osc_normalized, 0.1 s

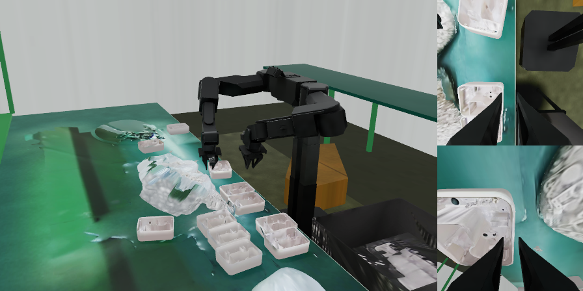R 441 54 27, -4 -17 -98, 98 -21 0, 26. L 337 276 108, 0 -26 -97, -100 -1 0, 25. Camera 998 1680 765, -33 -88 -34, -94 35 0

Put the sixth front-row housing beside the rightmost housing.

[0.000, -0.003, 0.002, 0.000, 0.000, 0.000, 1.00, 0.000, 0.000, 0.000, 0.000, 0.000, 0.000, 0.48]
